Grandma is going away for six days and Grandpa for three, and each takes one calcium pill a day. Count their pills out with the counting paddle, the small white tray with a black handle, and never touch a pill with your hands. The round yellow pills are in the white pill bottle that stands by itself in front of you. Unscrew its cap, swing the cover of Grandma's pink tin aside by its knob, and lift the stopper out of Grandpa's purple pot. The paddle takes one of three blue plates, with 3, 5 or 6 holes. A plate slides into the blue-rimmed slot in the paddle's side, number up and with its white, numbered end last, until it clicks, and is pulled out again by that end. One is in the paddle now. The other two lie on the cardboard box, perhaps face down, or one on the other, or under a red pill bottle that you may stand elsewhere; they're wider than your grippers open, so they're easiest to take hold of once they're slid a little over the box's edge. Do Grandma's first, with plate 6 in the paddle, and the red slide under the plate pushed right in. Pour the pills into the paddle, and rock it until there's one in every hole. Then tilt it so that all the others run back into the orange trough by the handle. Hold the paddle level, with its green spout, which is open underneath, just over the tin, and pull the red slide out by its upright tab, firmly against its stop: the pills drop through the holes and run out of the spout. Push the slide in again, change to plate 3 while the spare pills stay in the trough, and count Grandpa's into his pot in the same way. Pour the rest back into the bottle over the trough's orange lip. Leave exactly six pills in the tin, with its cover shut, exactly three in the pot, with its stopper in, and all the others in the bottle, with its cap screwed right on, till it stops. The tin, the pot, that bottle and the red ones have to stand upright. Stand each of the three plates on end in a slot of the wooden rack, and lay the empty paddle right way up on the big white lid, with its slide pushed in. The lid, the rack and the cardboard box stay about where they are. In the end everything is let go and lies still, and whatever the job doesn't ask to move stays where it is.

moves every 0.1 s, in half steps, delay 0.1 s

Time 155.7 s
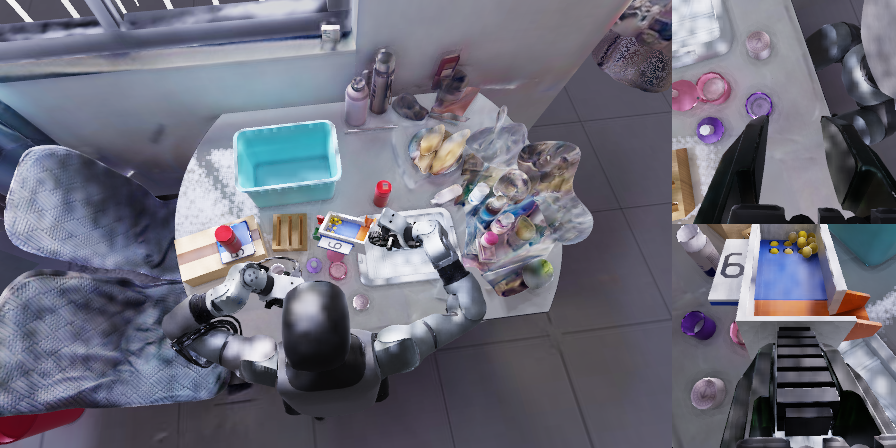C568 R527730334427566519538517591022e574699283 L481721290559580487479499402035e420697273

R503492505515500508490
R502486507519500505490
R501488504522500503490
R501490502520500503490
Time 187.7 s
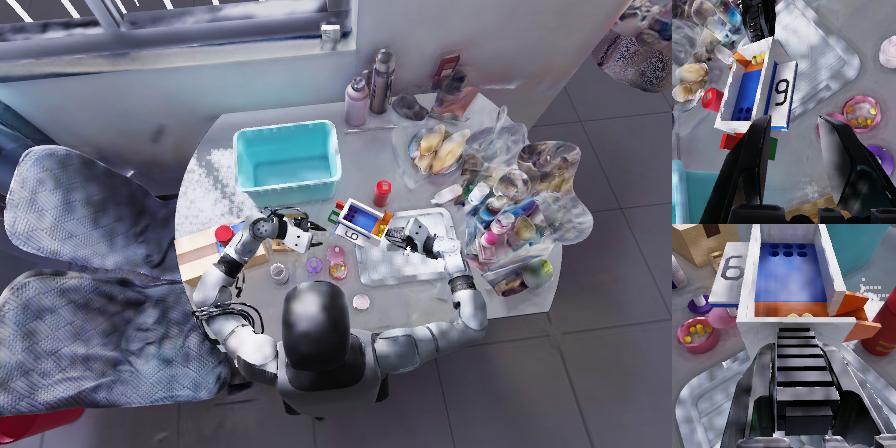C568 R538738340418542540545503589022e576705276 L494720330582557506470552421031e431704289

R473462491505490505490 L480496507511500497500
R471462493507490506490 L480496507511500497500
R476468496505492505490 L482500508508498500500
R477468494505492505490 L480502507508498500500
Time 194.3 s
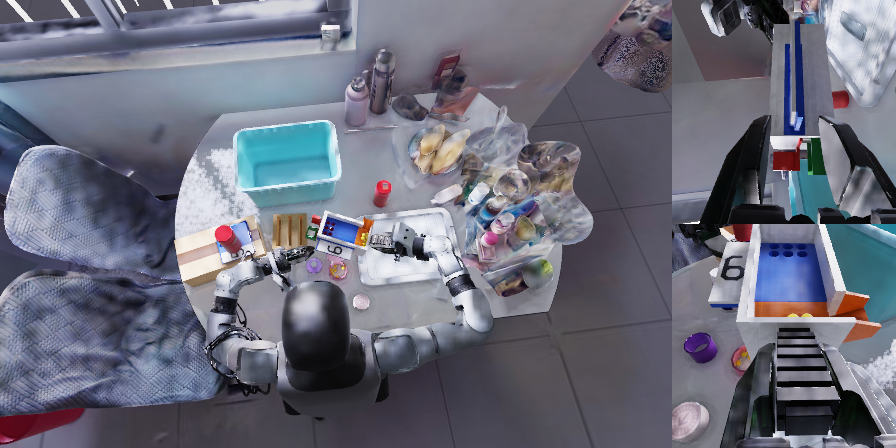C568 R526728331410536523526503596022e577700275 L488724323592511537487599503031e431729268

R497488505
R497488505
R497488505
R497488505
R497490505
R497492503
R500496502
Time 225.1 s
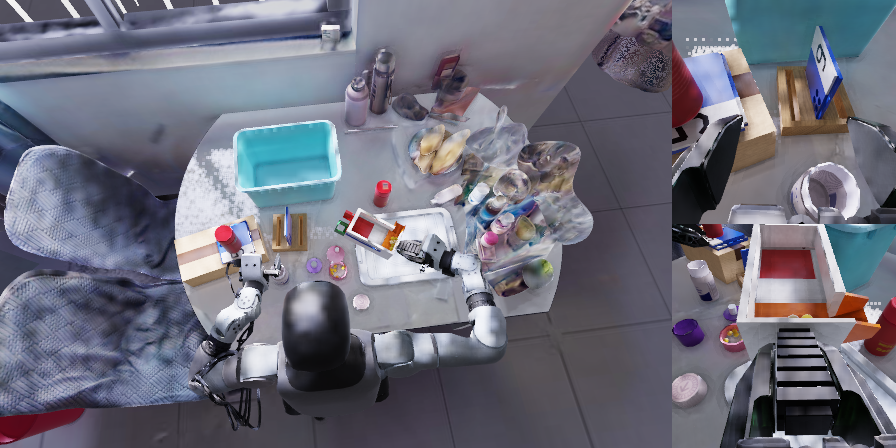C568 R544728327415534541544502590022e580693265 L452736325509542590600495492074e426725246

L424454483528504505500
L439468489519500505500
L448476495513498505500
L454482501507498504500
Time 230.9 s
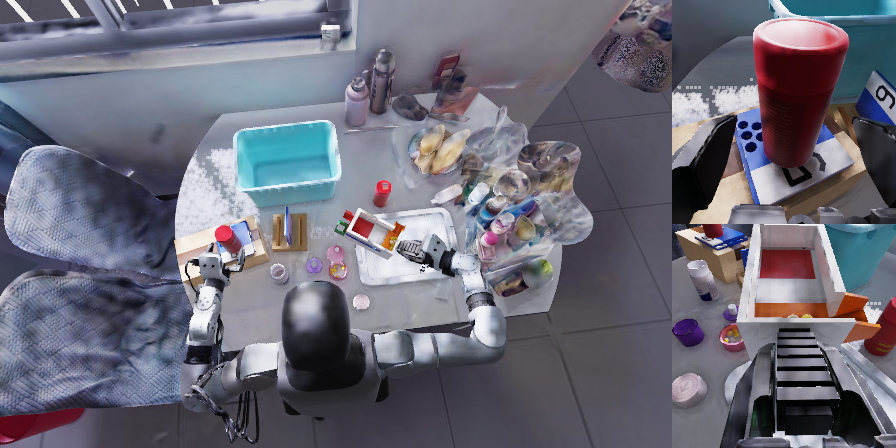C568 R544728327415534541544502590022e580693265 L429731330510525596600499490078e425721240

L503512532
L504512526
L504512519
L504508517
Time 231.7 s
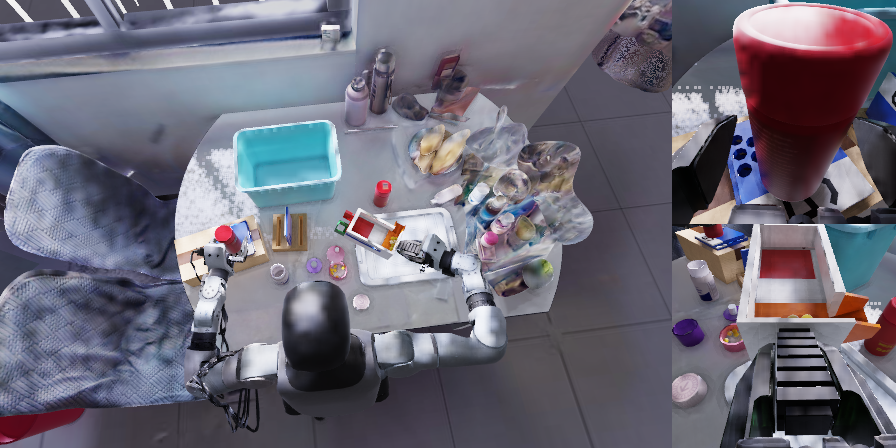C568 R544728327415534541544502590022e580693265 L429734337508526596600500491078e425724247

L503504511
L502502507500502500460
L503500505500502500460
L503498503500502500460
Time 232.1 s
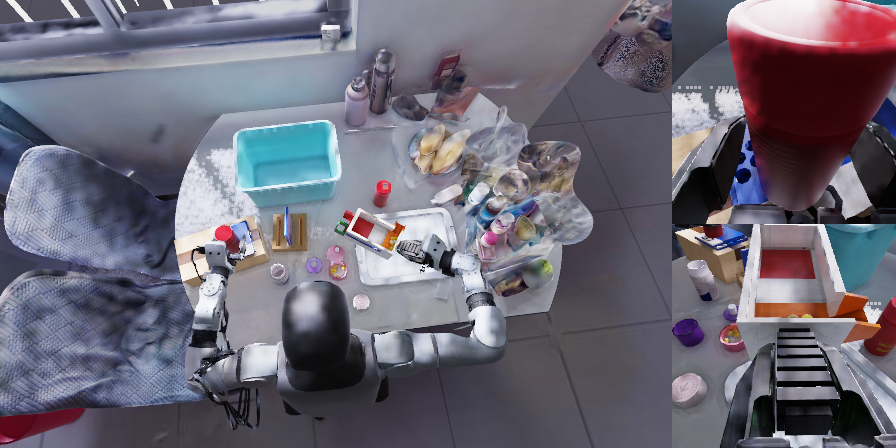C568 R544728327415534541544502590022e580693265 L429735338508526596600500492056e425724248

L505496503502502500460
L505496503502502500460
L505496503502500500460
L505496503
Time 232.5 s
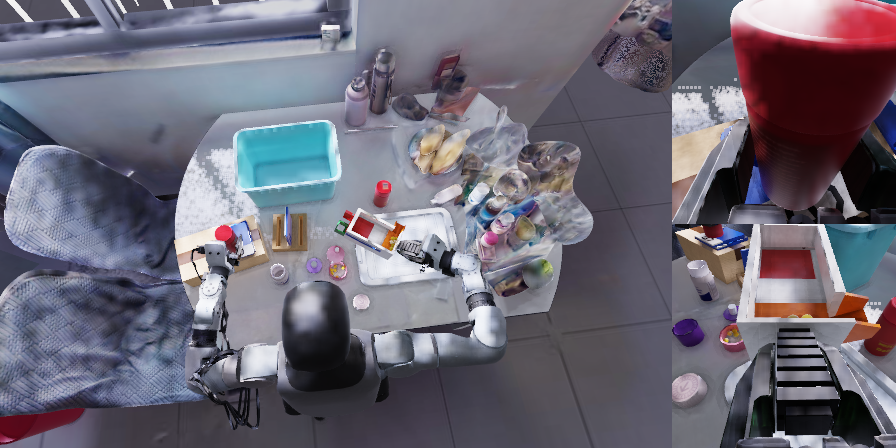C568 R544728327415534541544502590022e580693265 L429735338508526596600500491047e425724248

L505496503
L505496503
L505496503
L504496501
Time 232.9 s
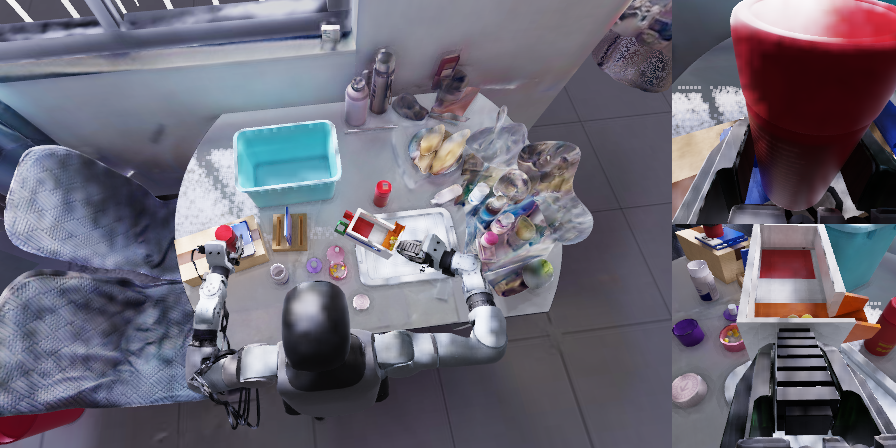C568 R544728327415534541544502590022e580693265 L429735339508526596600500492047e425724248

L504496501
L504496501
L504496501
L504496501
L504496501
L501496502
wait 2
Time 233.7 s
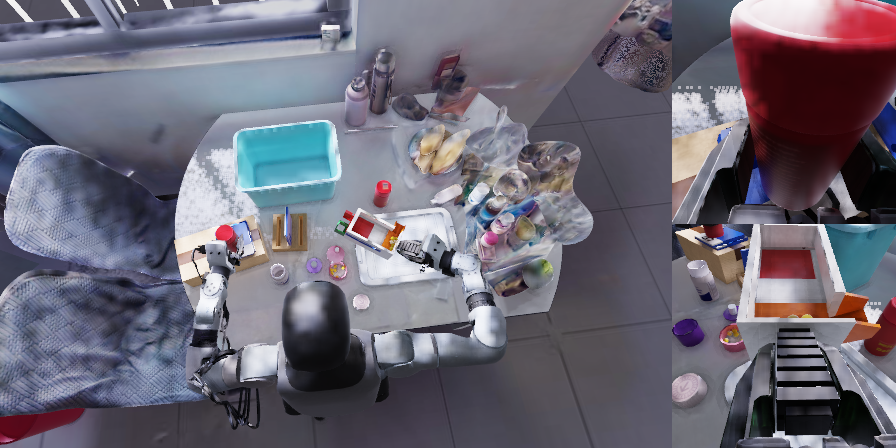C568 R544728327415534541544502590022e580693265 L430734339509526596600500491047e425724248

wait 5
L478480497
L456458493
L431464487
L419482484
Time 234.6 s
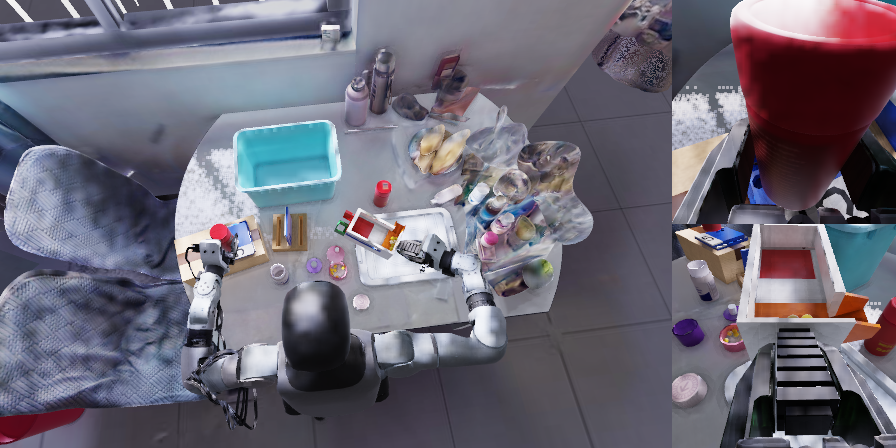C568 R544728327415534541544502590022e580693265 L425731338508526596600501491047e423722248

L421498485
L424500482
L431506477
L438506477
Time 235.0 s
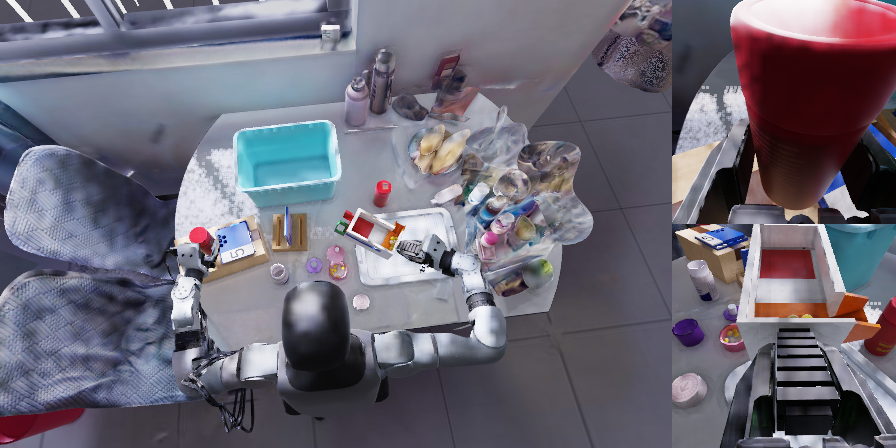C568 R544728327415534541544502590022e580693265 L413732335509527596600499491047e422719247

L449502481
L468500488
L478508490
L485512492
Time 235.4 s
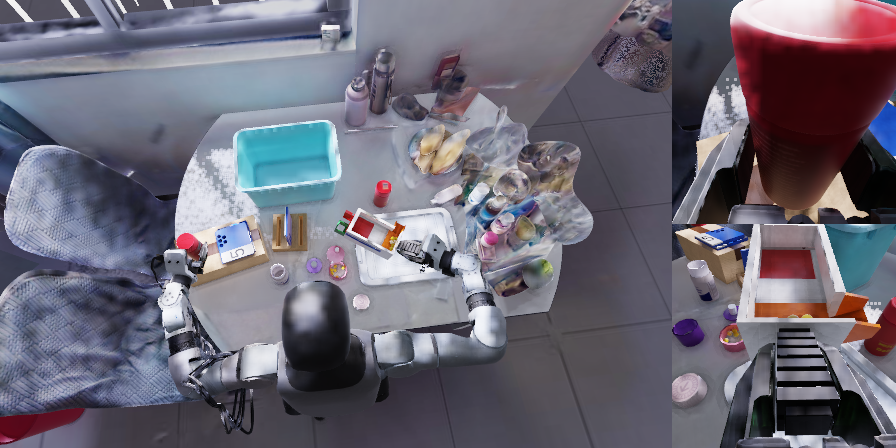C568 R544728327415534541544502590022e580693265 L406733332509526596600499491047e422719246

L487516493
L491516494
L495508497
L496508499
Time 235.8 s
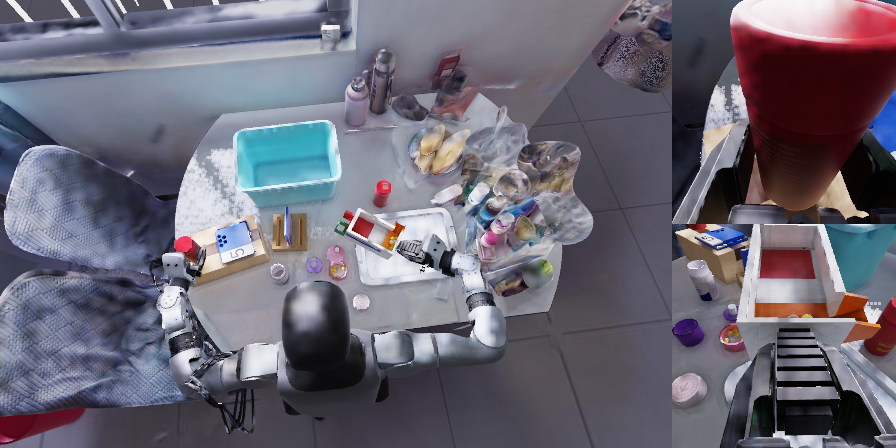C568 R544728327415534541544502590022e580693265 L404736331508526596600499492047e422720246

L498508500
L498512500
L499512498
L498508500
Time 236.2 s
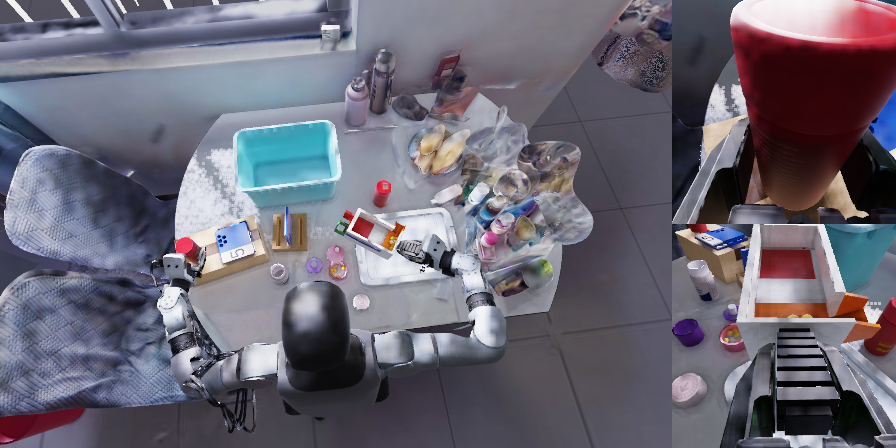C568 R544728327415534541544502590022e580693265 L404738331508526596600499492047e423721247

hold
hold
hold
hold
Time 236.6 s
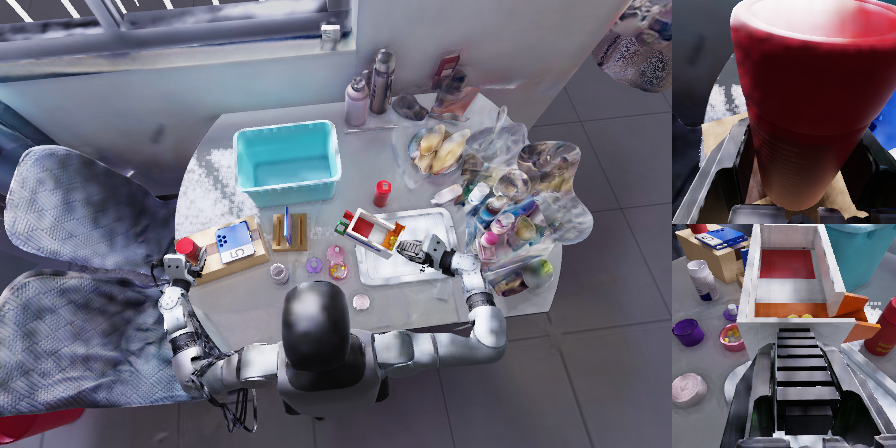C568 R544728327415534541544502590022e580693265 L404739331508526596600500492047e423721247

L500500498500498500532
L500500498500498500532
L500500498500500500527
L500500500500500500507
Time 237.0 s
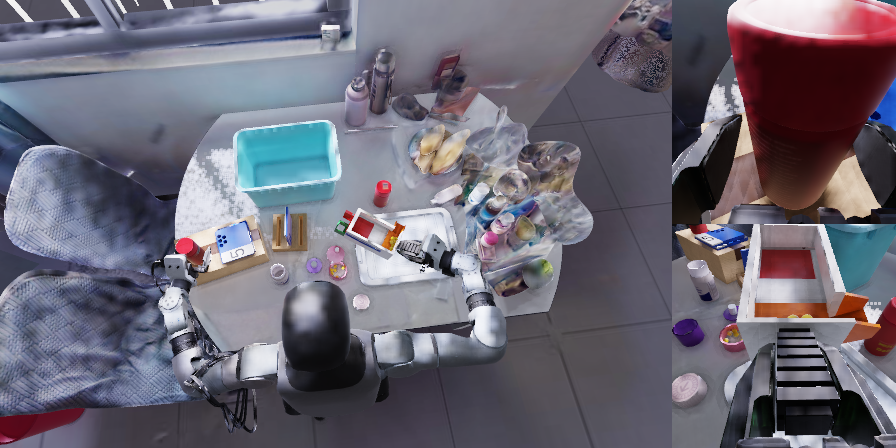C568 R544728327415534541544502590022e580693265 L404739331508526596600500492074e423721246

hold
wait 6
L498488473
L495476445
L495460429
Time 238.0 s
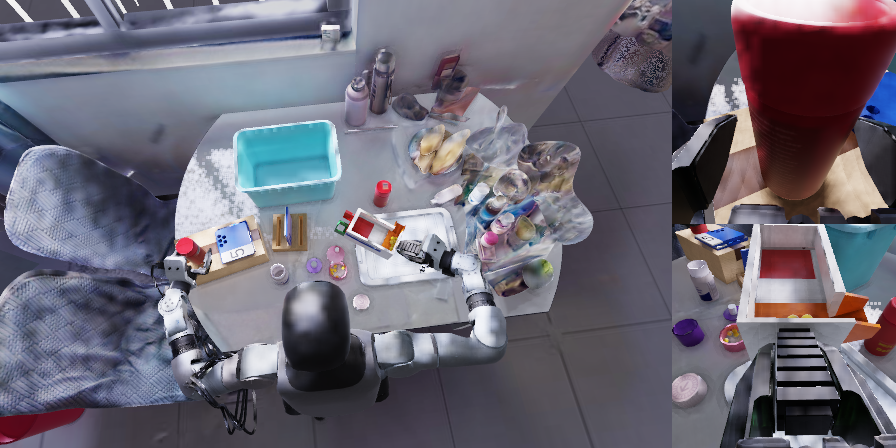C568 R544728327415534541544502590022e580693265 L403739328507527596600500492078e423720244

L497456454506500499500
L509460453511508513500
L522468444513514524500
L517478455511512523500
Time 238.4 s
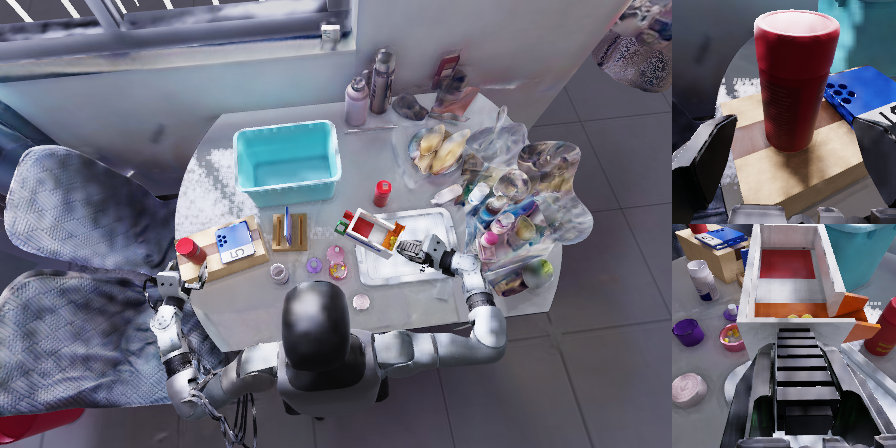C568 R544728327415534541544502590022e580693265 L404734317509526596599503490078e425717234

L524482469513512530500
L528494470512514536500
L538508464512516544500
L540512471511516546500
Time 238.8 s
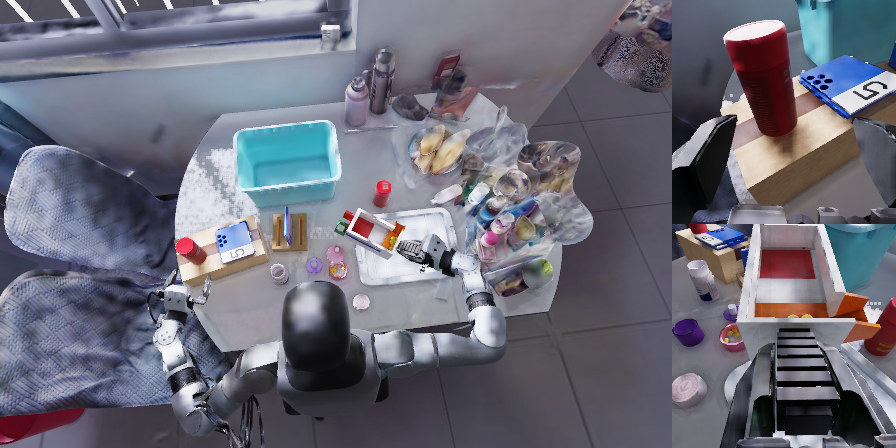C568 R544728327415534541544502590022e580693265 L408733310512521597596522484078e429718228

L544522480509514547500
L545530484507514547500
L546532491505512548500
L545536494501510548500
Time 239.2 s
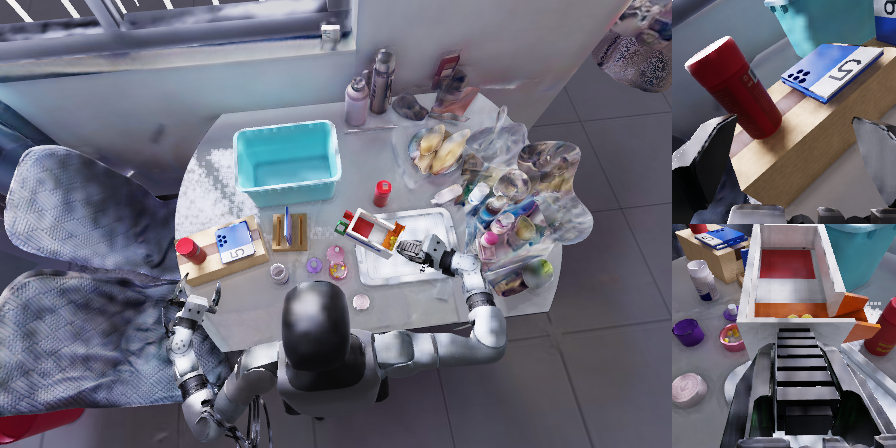C568 R544728327415534541544502590022e580693265 L415735307514518597585548479078e434721224

L545536501496510549500
L544536507494508548500
L540534512491508547500e515514499
L537532515489506545500e514514501
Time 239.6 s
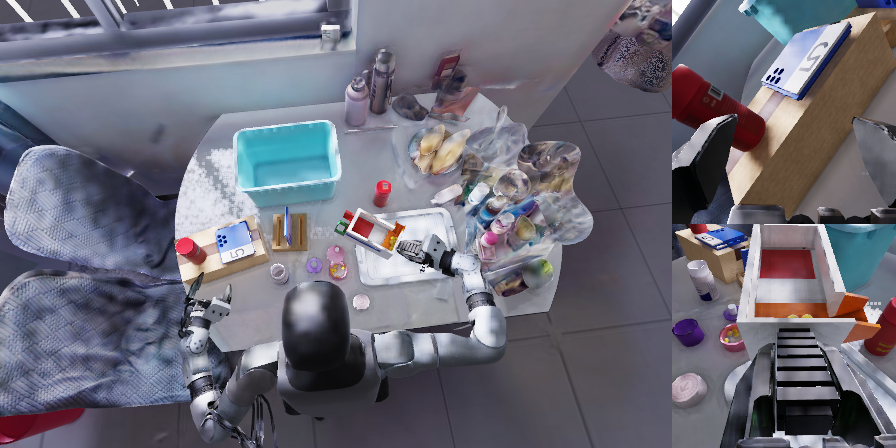C568 R544728327415534541544502590022e580693265 L422741308513522597566571475078e436723224

L530528522483504543500
L527526523479504544500
L524518528476504541500
L522512530474502541500
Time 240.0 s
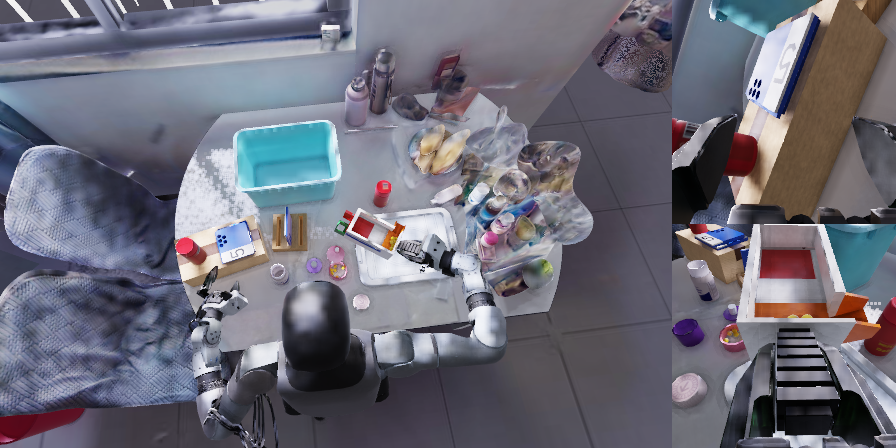C568 R544728327415534541544502590022e580693265 L427744313509533594544583466078e436725226

L517506531470502538500
L511504530467502535500
L506500526464502530500
L503500521467502525500
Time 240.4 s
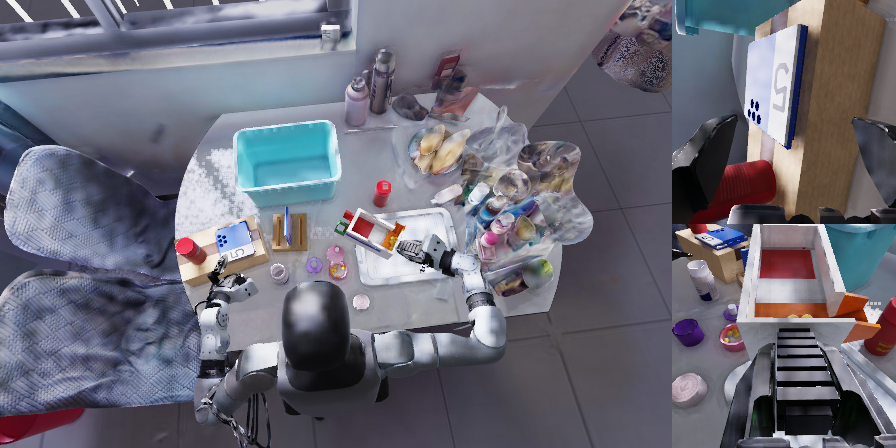C568 R544728327415534541544502590022e580693265 L430743319502549587523584452078e431725233

L503502515472500520500
L500498518469500519500
L500490525463502524500
L497496514471502516500
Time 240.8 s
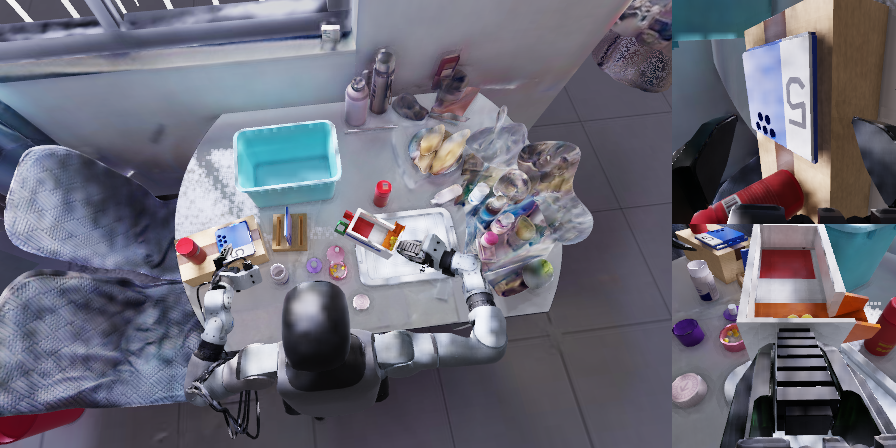C568 R544728327415534541544502590022e580693265 L431740325497563578510578438078e425723243

L495514497482498506500
L496518491492496500500
L499508498
L498504500
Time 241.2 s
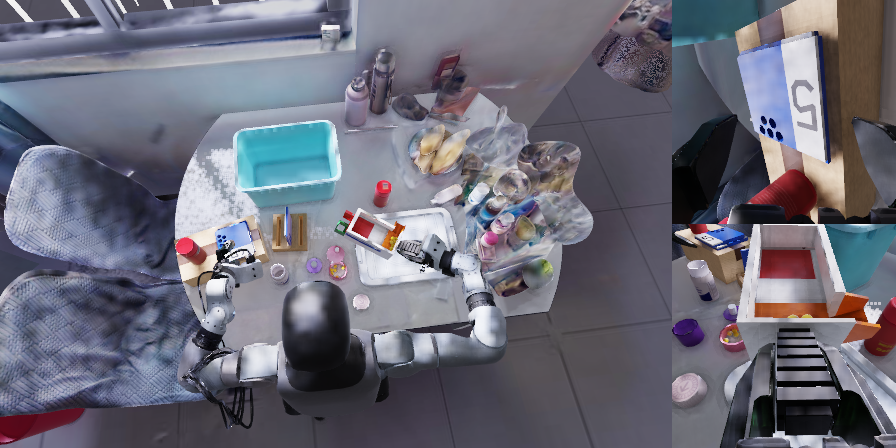C568 R544728327415534541544502590022e580693265 L431741325494570572506572431078e422720250

hold
hold
L496514501498500500500
L493530504
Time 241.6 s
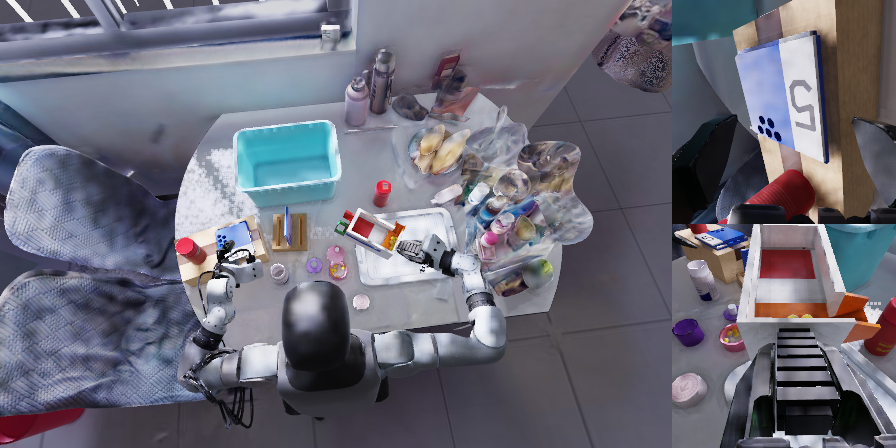C568 R544728327415534541544502590022e580693265 L431741325494570571506572430078e422720250

L490540506496500499500
L493546504494502501500
L493540504494502501500
L495536503
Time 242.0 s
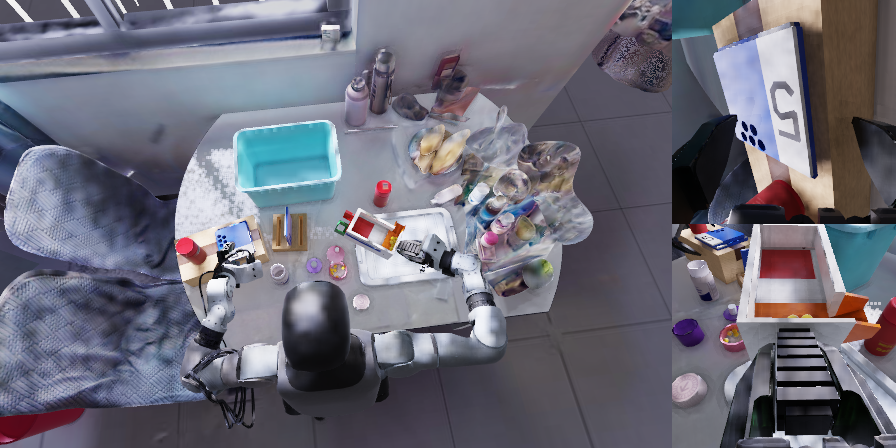C568 R544728327415534541544502590022e580693265 L430747326494572570506570429078e423721250

L498528501
L500524502
L502518490504500501500
L508516477508500500500
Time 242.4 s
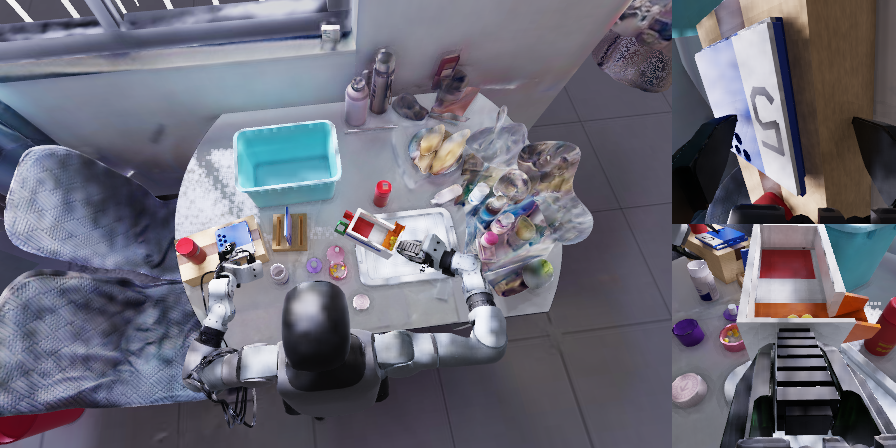C568 R544728327415534541544502590022e580693265 L429751327494571570505571429078e424722249

L511514470512500501500
L511512470508500500500
L510512476506500499500
L506510483
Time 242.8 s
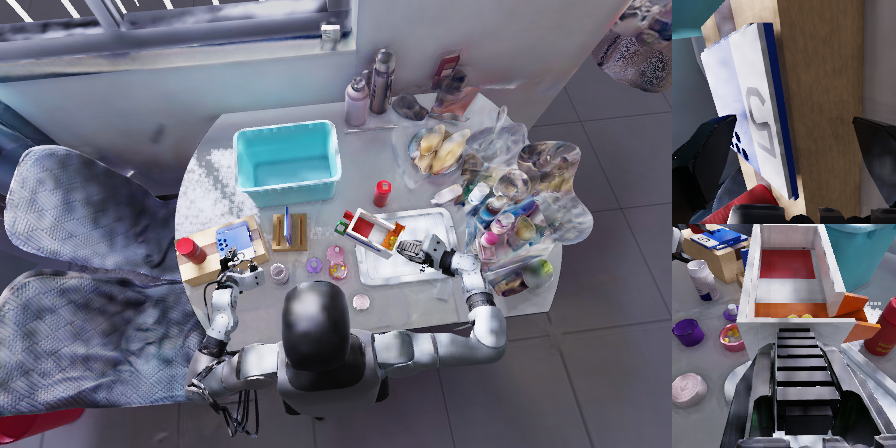C568 R544728327415534541544502590022e580693265 L430751324493564577505577436079e425723243

L506510485500502500500
L508510483500502500500
L509510482502500499500
L509510482502500499500
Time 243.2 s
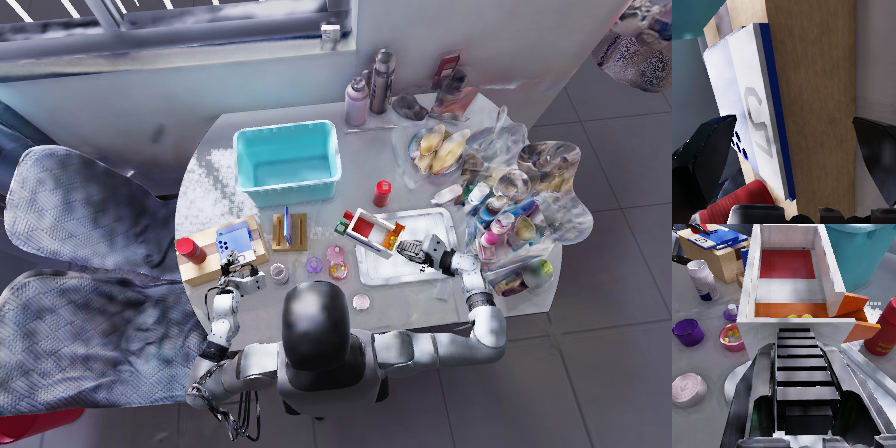C568 R544728327415534541544502590022e580693265 L431752322493561579505579439079e426724240

L506510483502500499500
L505510487
L504510491
L504510493
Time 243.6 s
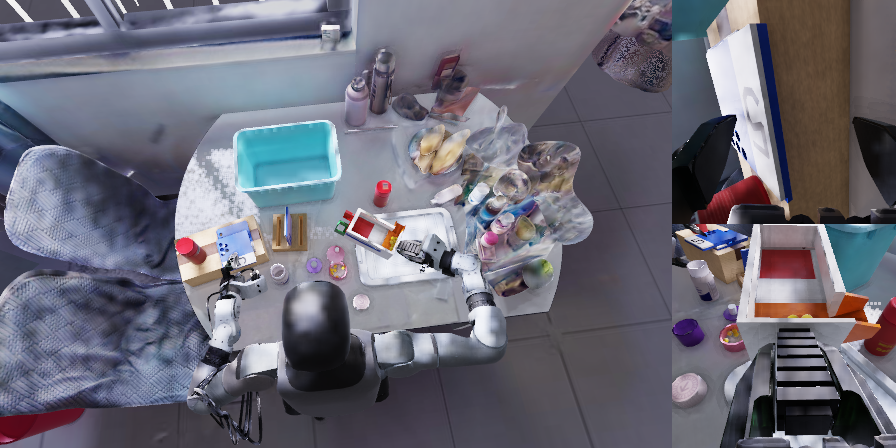C568 R544728327415534541544502590022e580693265 L431752321492559581505581441079e427724238

L504510493
L504510493
L504510493
L504510493
L504510493
L504508493
L503508495
L503508495
L501508494
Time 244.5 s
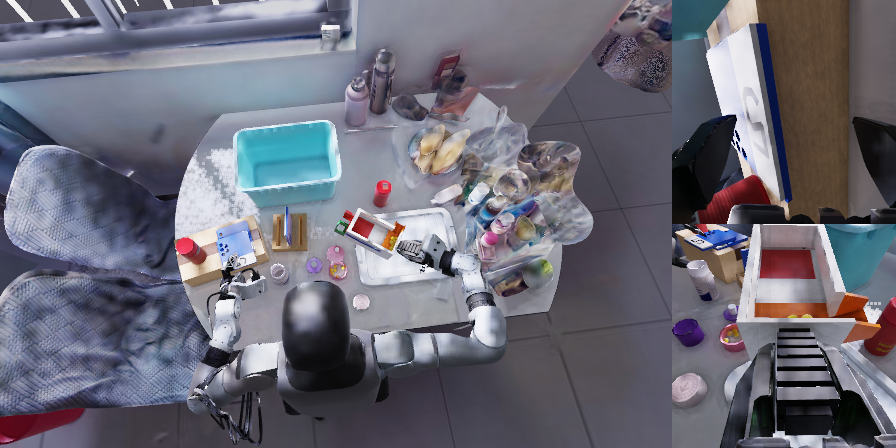C568 R544728327415534541544502590022e580693265 L432752320492559581505581442079e427724238

L501508494
L501508494
L501508494
L501508494
L501508496
L499496496502506499500
L499484496509512496500
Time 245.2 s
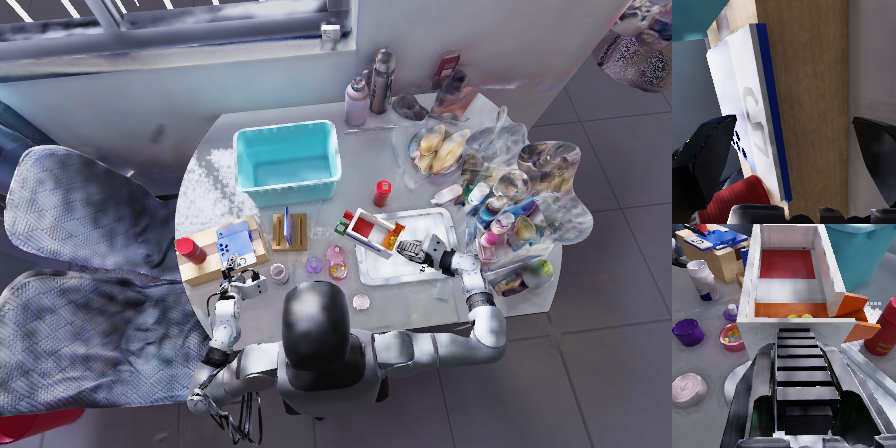C568 R544728327415534541544502590022e580693265 L432752320493558581504581442079e427723237

L495480495520522495500
L492478500529526493500
L491476504535530492500
L492472508539532491500
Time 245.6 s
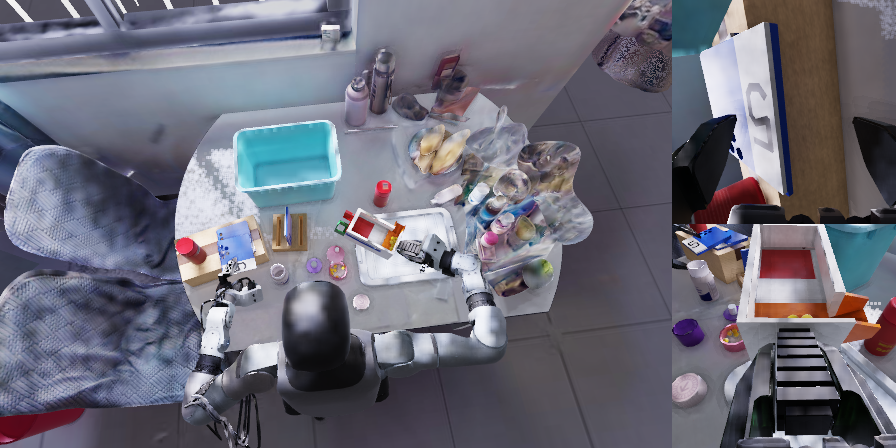C568 R544728327415534541544502590022e580693265 L431752317505553585500585447079e427720233

L492470508541532491500
L491472504539532491500
L489474502537530491500
L490476500537532491500
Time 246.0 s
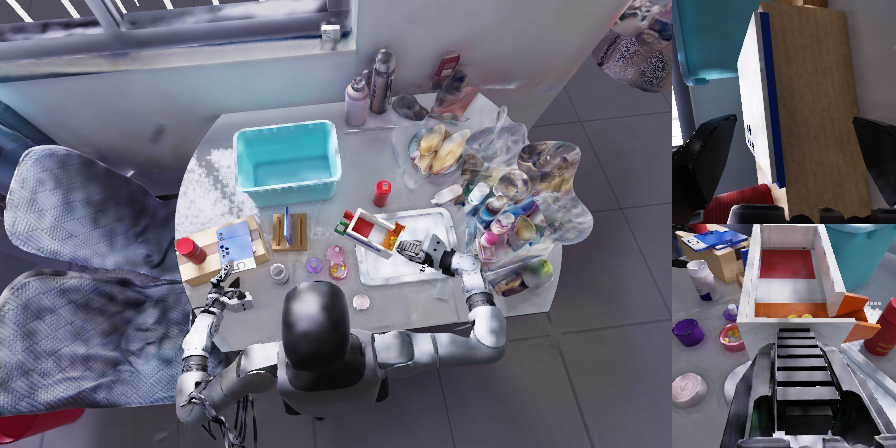C568 R544728327415534541544502590022e580693265 L430750317524535591496594465079e425718234

L493482496535532490500
L491486494533530490500
L492488492533530492500
L490490491531530491500
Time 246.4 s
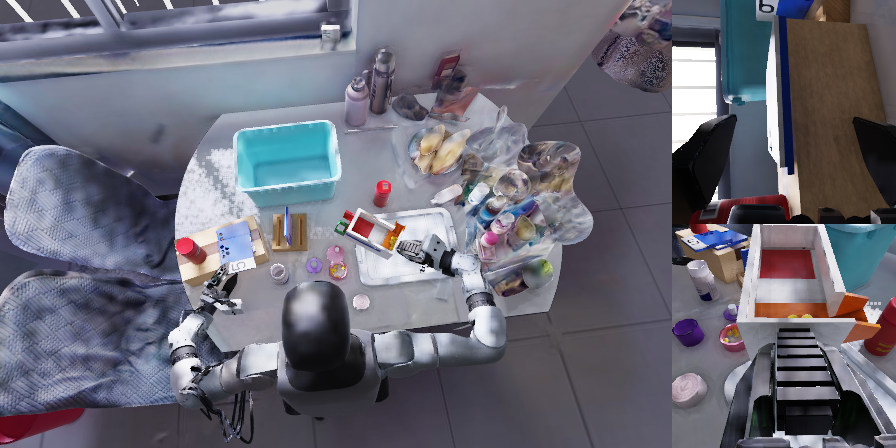C568 R544728327415534541544502590022e580693265 L429748317543513589497599487079e423719242

L495494497520520495460
L498500500507510498460
L502494507505504497472
L503486515509502498491
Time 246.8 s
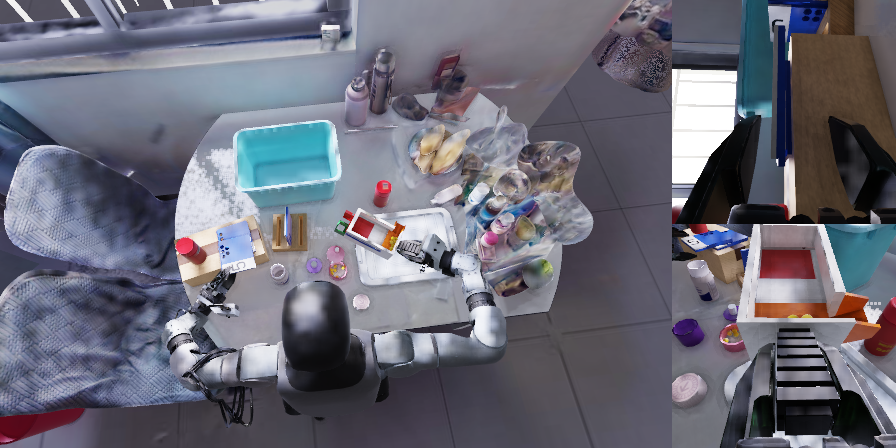C568 R544728327415534541544502590022e580693265 L429748317554504584499600496042e422720251

L502486517509500498500
L502486517509500498500
L499484514508500500500
L496484509506500499500
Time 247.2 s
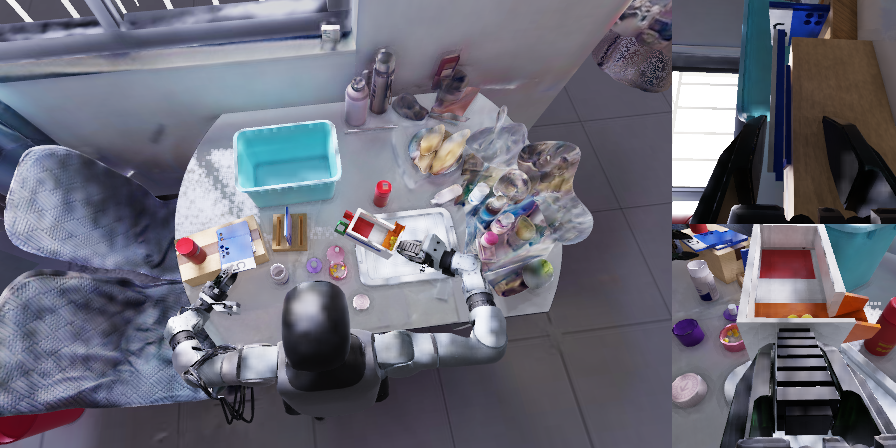C568 R544728327415534541544502590022e580693265 L431748318555503584500600497037e422721252

L496484507506500499463
L496482509506498499463
L494482509508498500478
L494494507503498505489
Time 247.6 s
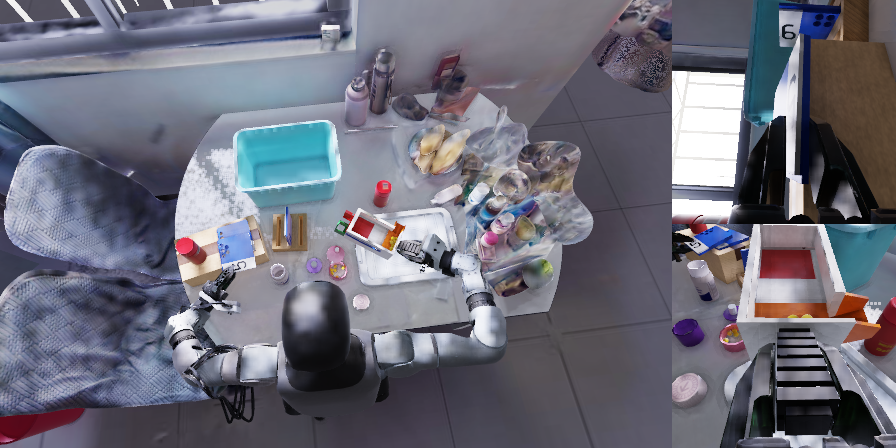C568 R544728327415534541544502590022e580693265 L431746319555499583502600500011e423721253

L493502502499498504491
L495502503499500504491
L495500505499500504491
L495502503
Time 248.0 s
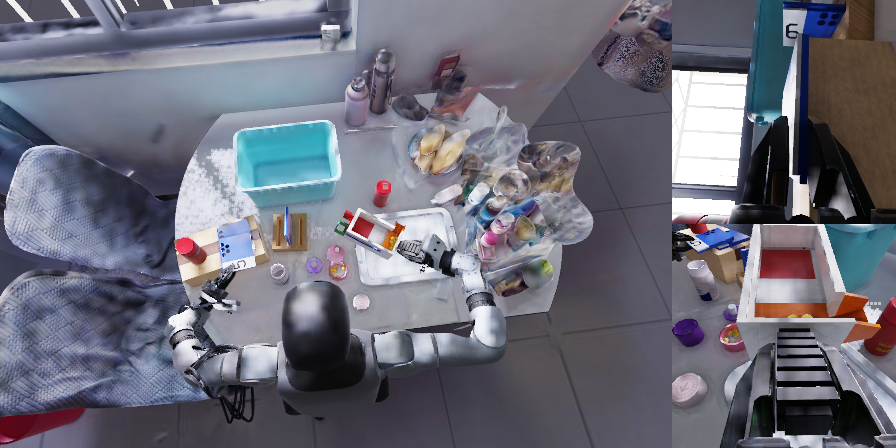C568 R544728327415534541544502590022e580693265 L431746319555498584502600501009e422721253

L493502502
L495502503
L495502503
L493502502
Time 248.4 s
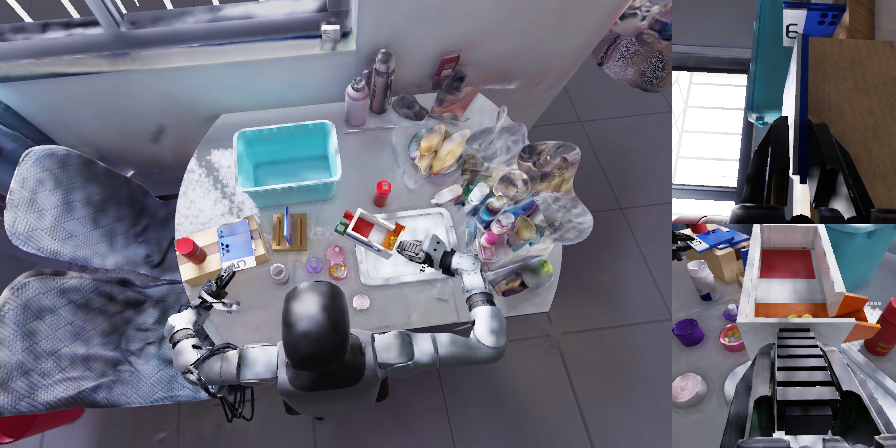C568 R544728327415534541544502590022e580693265 L431746319555498583502600501009e422721253

L493502502
L495502503
L495502503
L495502503
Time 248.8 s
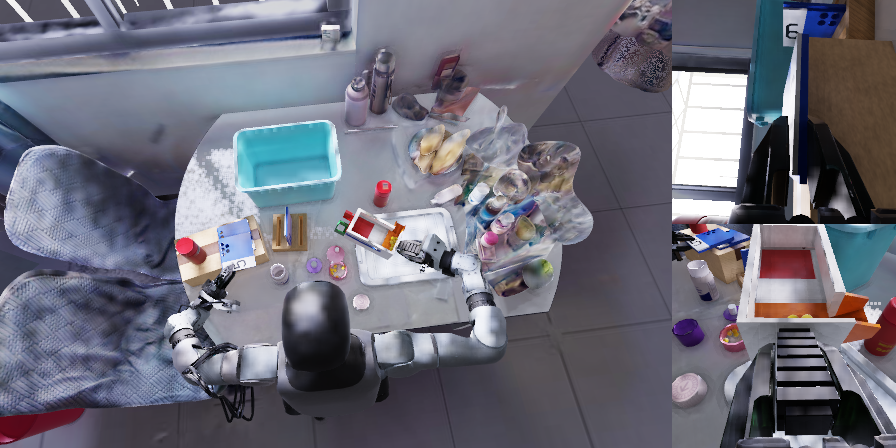C568 R544728327415534541544502590022e580693265 L431746319555498583502600501009e422720252

L499466498496494499492
L502430492494490492492
L508416510491484479492
L511414538495480468492
L512418550500478459493
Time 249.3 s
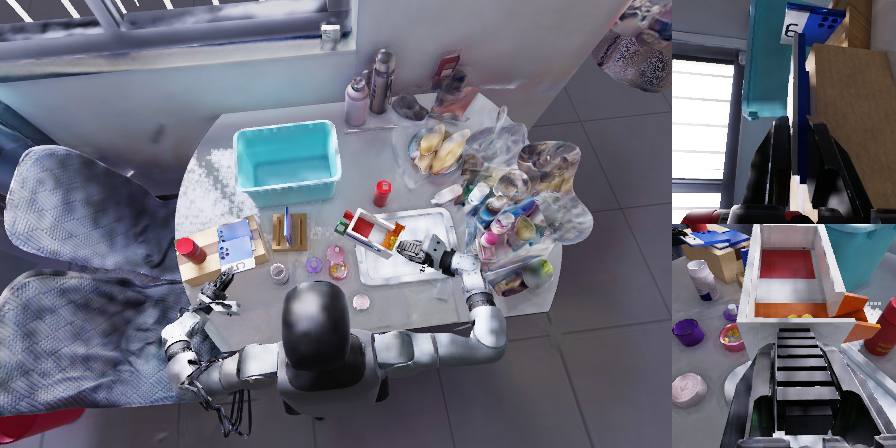C568 R544728327415534541544502590022e580693265 L432742317550507586506599488008e422718244

L511420548500476457493
L513430540496478456493
L518436535494478455493
L519438531494480455493
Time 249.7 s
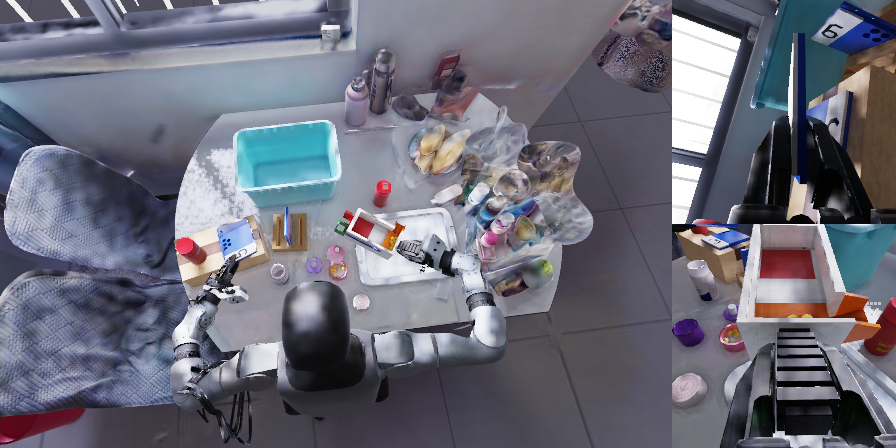C568 R544728327415534541544502590022e580693265 L435733323541504591530594483008e422717240

L522442528494480455493
L521446526494482457493
L521450522492482457493
L522454520490484456493
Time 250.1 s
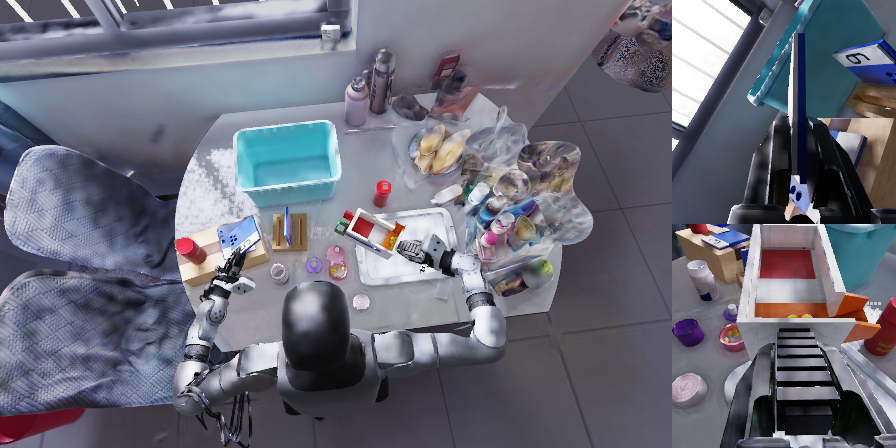C568 R544728327415534541544502590022e580693265 L440727327532503595554582479008e423717238

L524458518490484456493
L526464519488484458493
L526468519487484460493
L527478517483484461493
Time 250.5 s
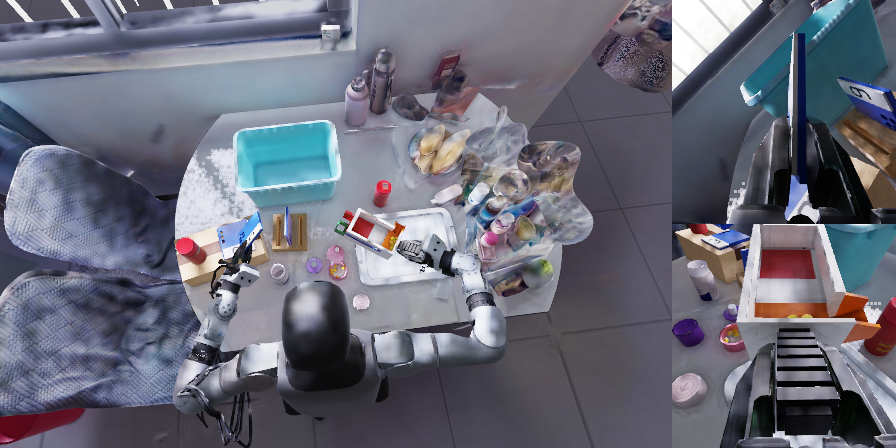C568 R544728327415534541544502590022e580693265 L445723329525505597574563478008e423717240

L527482517482484463493
L527488517478484464493
L526494519477484466493
L522502520473482467493
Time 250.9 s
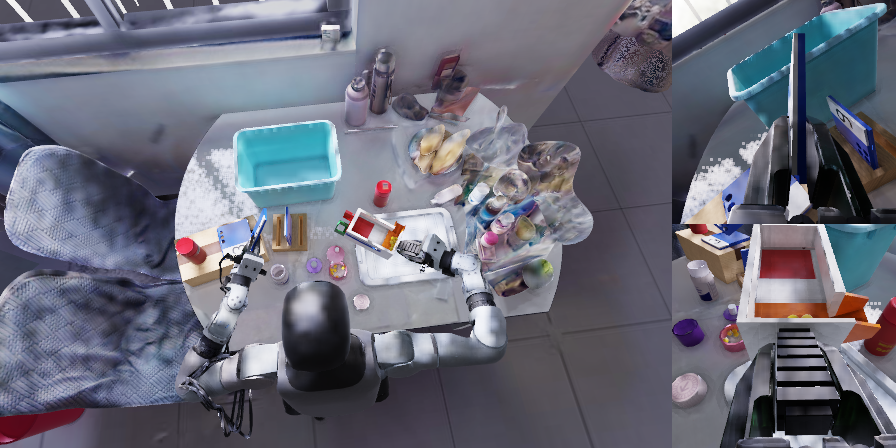C568 R544728327415534541544502590022e580693265 L451720332519512597588542478008e422719246

L520510521473480469493
L517516523470478472493
L517522525469478474493
L509528529466474477493
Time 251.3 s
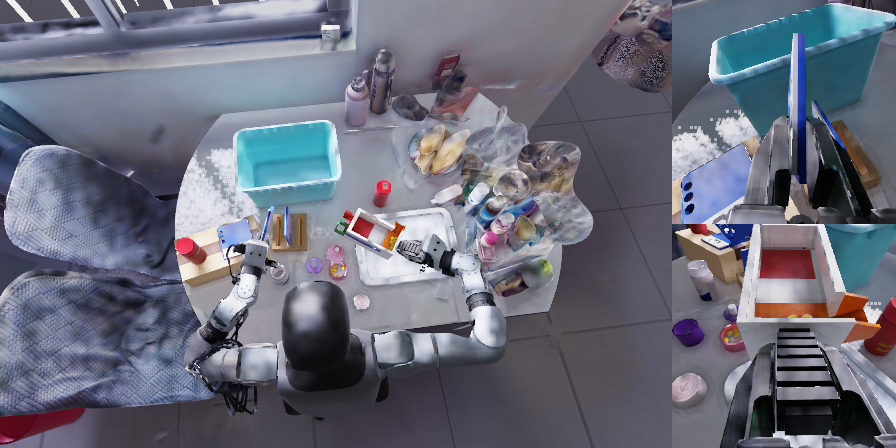C568 R544728327415534541544502590022e580693265 L455721336513524596596520483008e424723258

L507530532466472479493
L502530535467472484493
L498530533470474489493
L494522525479478493493
